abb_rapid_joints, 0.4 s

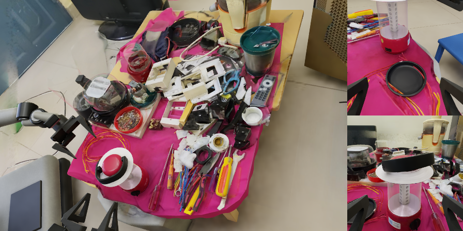R joints -2 43 -10 -85 42 -21 -53, 536 -210 144, 61 80 2, 80 -61 0, 89. L joints 9 30 -15 -116 7 16 -43, 475 23 97, 45 -83 -33, -88 -48 0, 89. Camera 863 -485 721, -9 59 -80, 90 -30 -32
T_ROB_R: MoveAbsJ [-1.9,42.6,-9.8,-85.0,42.1,-20.7,-52.6], vmax, fine, tool0;
T_ROB_R: g_MoveTo 88.5;
T_ROB_L: MoveAbsJ [8.7,29.6,-14.6,-116.1,6.7,16.2,-43.3], vmax, fine, tool0;
T_ROB_L: g_MoveTo 88.6;

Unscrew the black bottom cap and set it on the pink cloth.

Stop;
